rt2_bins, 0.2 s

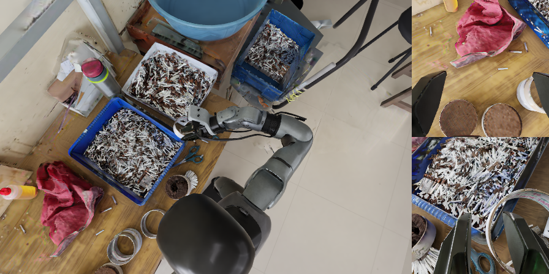R 267 -142 103, 55 68 -49, 61 -72 -32, 27. L 214 365 205, 71 -34 -62, -39 -92 5, 82. Camera 92 -36 794, 16 -20 -97, -75 -66 1

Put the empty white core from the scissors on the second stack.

0 130 133 121 128 127 129 179 128 128 128 128 128 128 0
